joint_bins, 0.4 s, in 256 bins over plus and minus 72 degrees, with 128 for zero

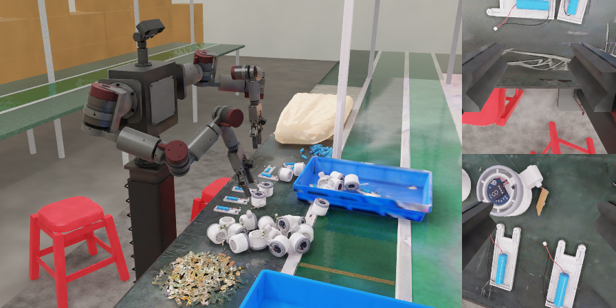R joints 164 -82 -129 -71 50 101 50, 435 -69 99, 26 27 -93, 18 -96 -23, 75. L joints 13 45 -23 -119 -84 102 -88, 335 355 139, 7 1 -100, 1 -100 -1, 51. Camera 932 -1681 863, -32 88 -34, 94 34 0

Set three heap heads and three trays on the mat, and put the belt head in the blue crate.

129 106 172 159 59 155 43 234 128 128 128 128 128 128 128 163
